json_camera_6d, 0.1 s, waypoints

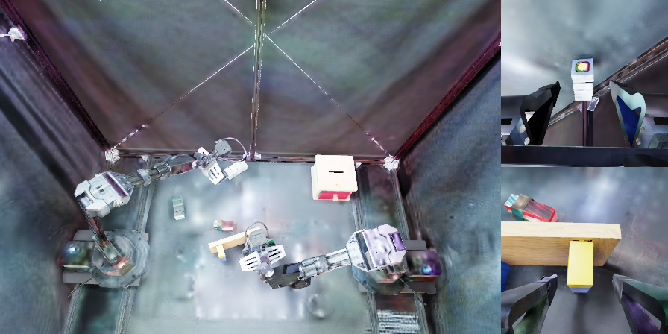R 19 276 1149, -21 -23 95, 94 -30 13, 55. L -117 14 1271, 40 15 91, -56 -74 37, 62. Camera 1221, 2 -45 -89
{"right": {"position": [0.019, 0.276, 1.149], "rotation": [-0.253, -0.925, -0.284, 0.945, -0.299, 0.135], "gripper": 0.055}, "left": {"position": [-0.117, 0.014, 1.271], "rotation": [-0.724, 0.658, 0.206, -0.564, -0.737, 0.372], "gripper": 0.062}}

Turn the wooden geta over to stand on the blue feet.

{"right": {"position": [0.015, 0.270, 1.138], "rotation": [-0.262, -0.962, -0.077, 0.949, -0.272, 0.161], "gripper": 0.056}, "left": {"position": [-0.117, 0.014, 1.271], "rotation": [-0.725, 0.657, 0.206, -0.563, -0.739, 0.370], "gripper": 0.063}}
